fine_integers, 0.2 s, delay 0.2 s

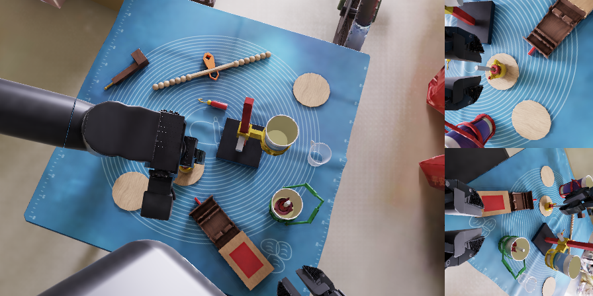R 199 -127 129, 38 55 -75, 83 -56 0, 21. L 332 184 92, 17 5 -98, -27 96 0, 23. Camera 165 10 941, 25 12 -96, 43 -90 0
19866,-12719,12878,-23512,-12425,-8986,2118,33229,18370,9200,-4037,29344,353,2332

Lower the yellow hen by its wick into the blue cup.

19872,-12714,12883,-23524,-12434,-8986,2228,33273,18542,8831,-4279,29318,434,0
